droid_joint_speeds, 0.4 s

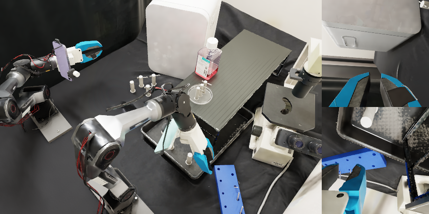R joints -2 80 -56 -30 64 32, 271 -419 111, 16 -45 -88, 92 38 -3, 30. L joints 54 31 -6 89 -59 146, 318 241 213, 98 -15 -17, -18 -12 -98, 13. Camera -108 -562 904, 44 44 -79, 71 -71 0

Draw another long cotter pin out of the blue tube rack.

[-0.41, 0.08, 0.03, -0.23, -0.25, -0.58, 0.78, 0.00, 0.00, 0.00, 0.00, 0.00, 0.00, 0.90]
